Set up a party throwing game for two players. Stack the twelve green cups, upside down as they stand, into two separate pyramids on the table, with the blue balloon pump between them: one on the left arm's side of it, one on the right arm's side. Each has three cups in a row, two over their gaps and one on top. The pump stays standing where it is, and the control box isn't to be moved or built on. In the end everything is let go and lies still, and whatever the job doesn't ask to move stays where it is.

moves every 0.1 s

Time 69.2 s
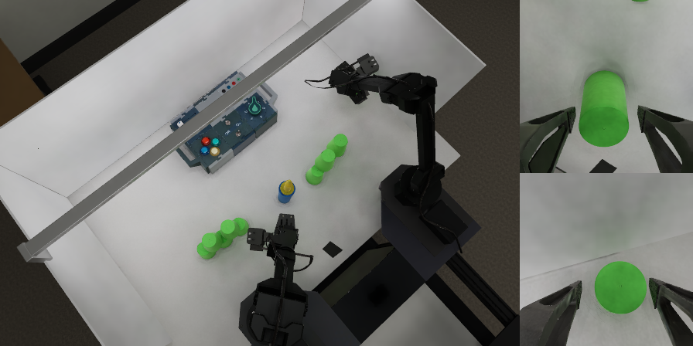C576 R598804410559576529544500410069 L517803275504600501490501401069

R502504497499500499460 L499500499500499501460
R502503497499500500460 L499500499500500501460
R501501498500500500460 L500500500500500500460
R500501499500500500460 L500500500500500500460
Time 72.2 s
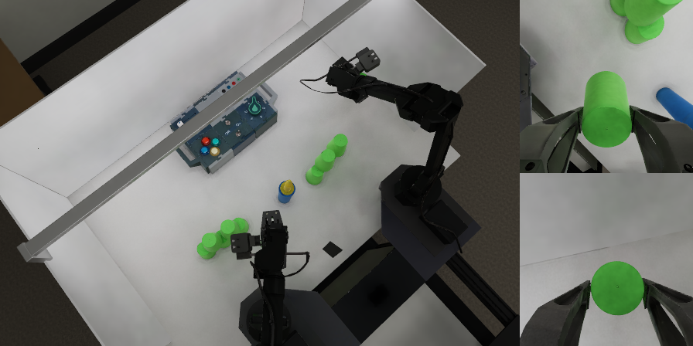C576 R590779400557576532549500413050 L506769272503600502510501401050

R484484471499498499490 L479484497500496500490
R482483468499497499490 L478484498500495500490
R484483468499497499490 L478485498500495500490
R486484468499498499490 L477485499500495500490
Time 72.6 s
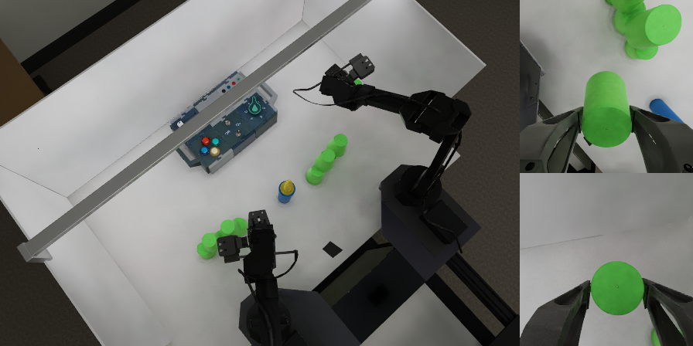C576 R583772390555576535553500415050 L498764271503600502517501401050

R487484467500498499490 L476485499501495500490
R488484466500498499490 L475485500501495500490
R488485467499497499490 L476486501500495500490
R489485466499497499490 L476486502500495500490
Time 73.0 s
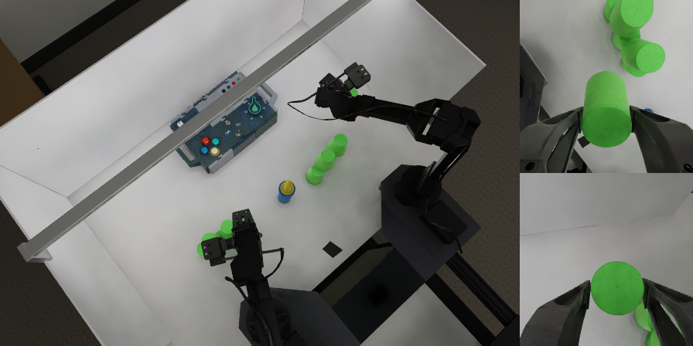C576 R577764379553576537557501418050 L489758270503600502524502403050

R490485465 L476487503500496500490
R490486466499498498490 L476489503500496500490
R491486465499497498490 L476490504500496500490
R490486465500497499490 L475489506500495500490
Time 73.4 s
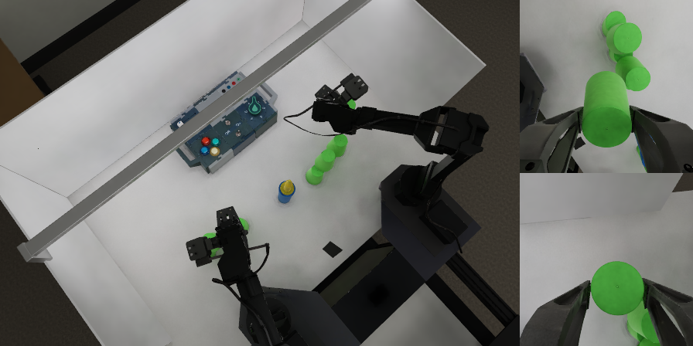C576 R573758367552576539560500420050 L480754271502600502530502405050

R490486466 L475490507500495500490
R491487465500498499490 L476493510500496500490
R491489463500497499490 L476498512500496500490
R491490463 L478500513500496500490
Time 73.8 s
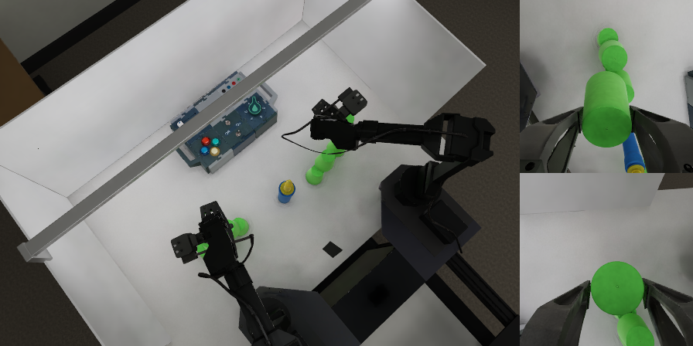C576 R570753354551576541563500422050 L471753274503600502537501407050

R491500468500498500490 L484505511500496500490
R493508475500498499490 L490509508
R495513480 L494510507501498500490
R498515484500499498490 L496509505
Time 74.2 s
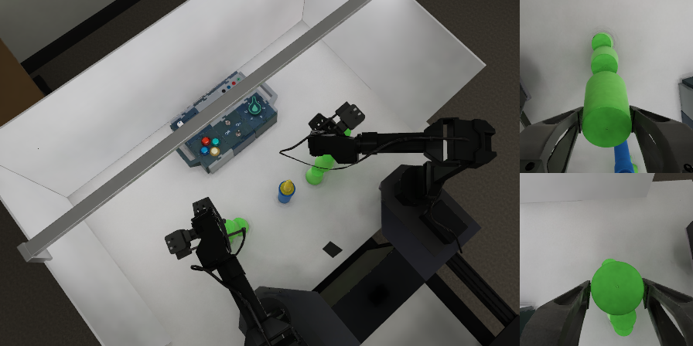C576 R567753346548577542565501424050 L468755276503600502540501408050

R500514489 L498506503
R502515495500500497490 L500506501
R502517499 L501507500
R502518500500500497490 L501508500
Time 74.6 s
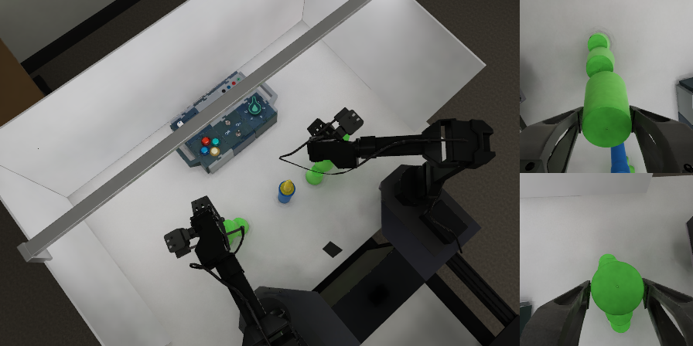C576 R566756343547577543566501425050 L467757278502600503540502409050

R502518500500500497490 L501508499
R502517500500501497490 L502509498
R502517500500501496490 L503508498
R503515500500501496490 L502508498
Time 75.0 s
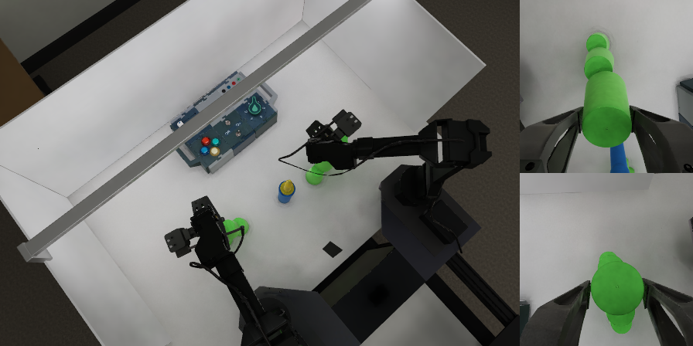C576 R566759343547577543566501425050 L466758278502600503540502409050

R503512500500501497490 L502506498
R503510500 L503504498
R503509500500501497490 L503504497
R503508500500501497490 L503503498
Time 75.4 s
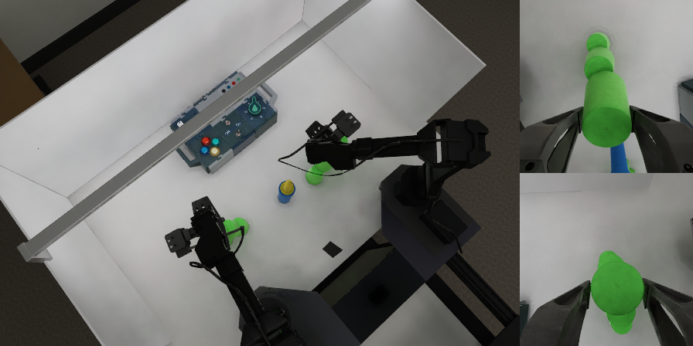C576 R566759343547577543566501425050 L466759278502600503541502409050

R504508500500501497490 L502502498
R503507500500501497490
R503506500
R502504500
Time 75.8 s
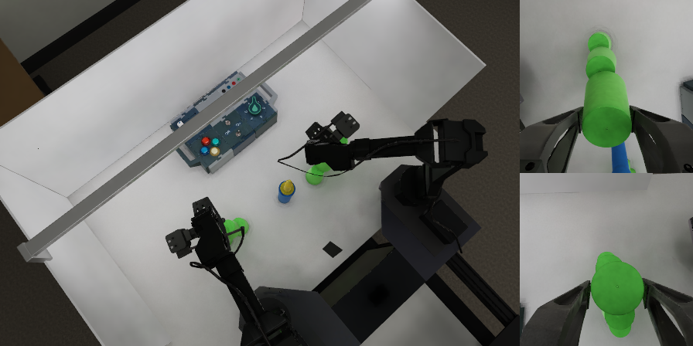C576 R566761343549576543566500425050 L467760278503600502541501409050

R501501501
R501501501
hold
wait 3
R500500500500500500514 L500500500500500500514
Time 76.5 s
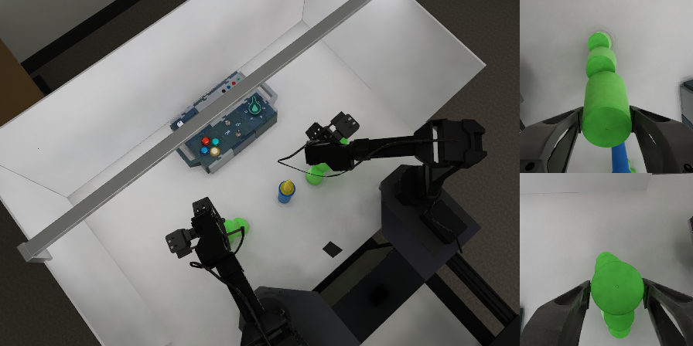C576 R566761343549576543566500425051 L467760278503600502541501409050

R500500500500500500512 L500500500500500501512
R500500500500500500509 L500500500500500500510
hold
hold
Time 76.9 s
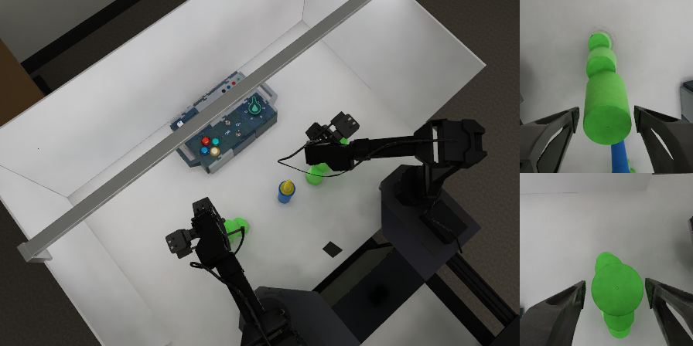C576 R566761343549576543566500425061 L467760277503600502541501409061

hold
R494488495500500500509 L500484500500500500509
R487477490500500500509 L500467500500500500509
R478466481500499501505 L496459490501500501505
R472462473 L493459481
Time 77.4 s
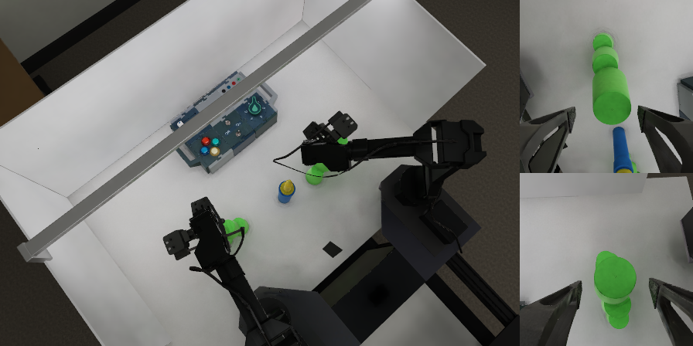C576 R563754340551575542565499424069 L467751275503600502541501409069

R474467466 L487471470
R479475466 L486483467
R483480469 L487491469
R488487480 L494498479
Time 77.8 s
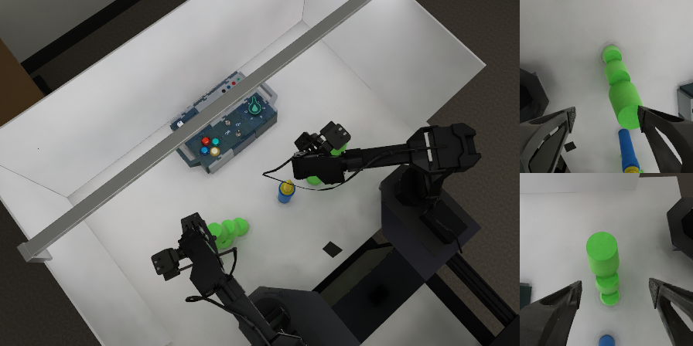C576 R557746329551575543566499425069 L463744265502600503541502409069

R492492481 L495500483
R495494481 L496501484
R496495480 L494500483
R496495482 L495501485
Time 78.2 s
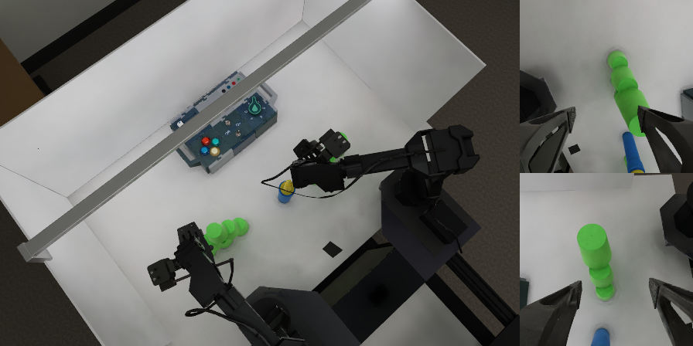C576 R556745324551575543565499424069 L461744259501600503541502409069

R496495485 L497502488
R496496487 L497501490
R496496487 L498501491
R496496488 L497501491
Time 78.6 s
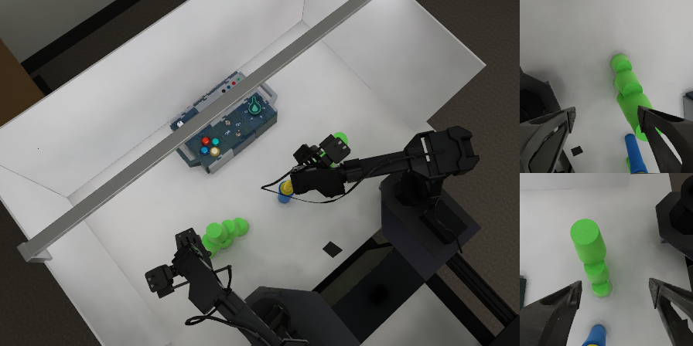C576 R556745321551575543565499424069 L460744256501600503541502409069

R496496488 L497501491
R496496490 L498502493
R497496493 L498501496
R497496495 L499501498
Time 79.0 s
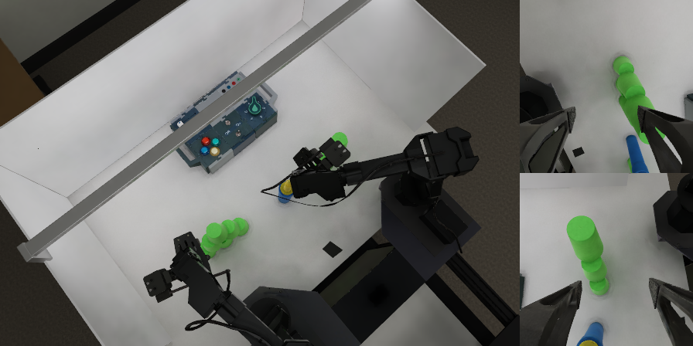C576 R556745319551575543566499425069 L460744254501600503541502409069

R497496496
R497497496
R497497496
R497497496
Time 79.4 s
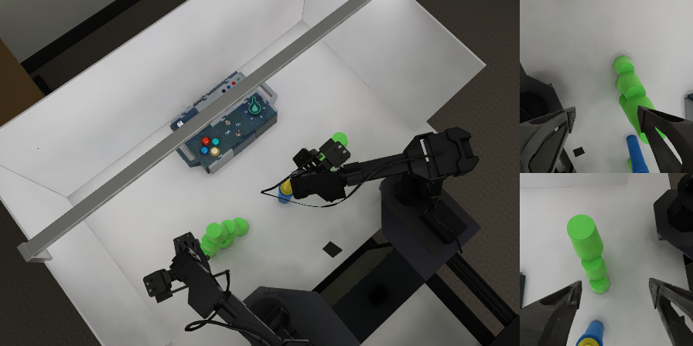C576 R556744318550575543566499425069 L460744254502600503541502409069

R498498498
hold
hold
hold
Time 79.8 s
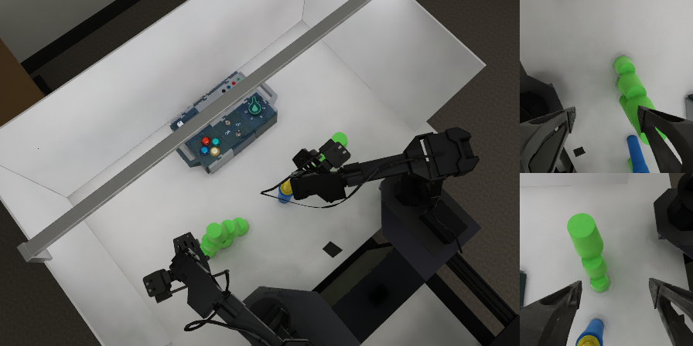C576 R555744318549576543566500425069 L460744254502600503541502409069

hold
hold
hold
hold
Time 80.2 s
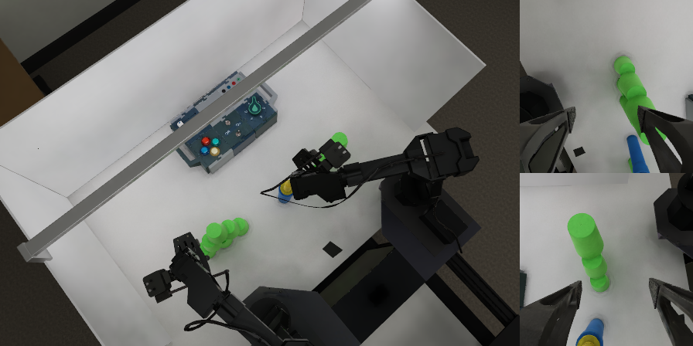C576 R555744318549576543566500425069 L460744254502600503541502409069

hold
hold
hold
hold
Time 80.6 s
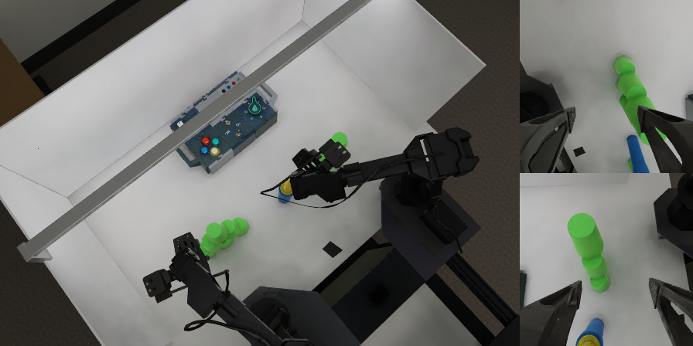C576 R555744318549576543566500425069 L460744254502600503541502409069

hold
hold
hold
hold
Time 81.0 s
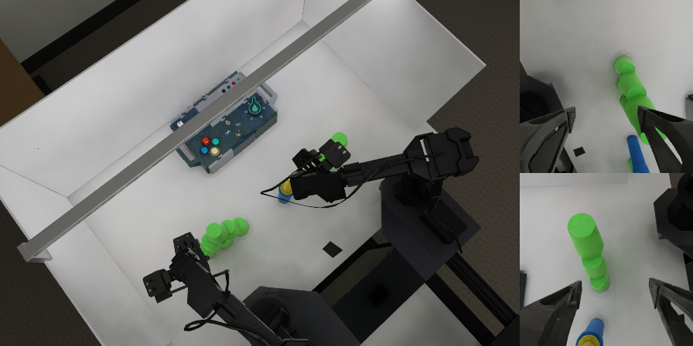C576 R555744318549576543566500425069 L460744254502600503541502409069

done
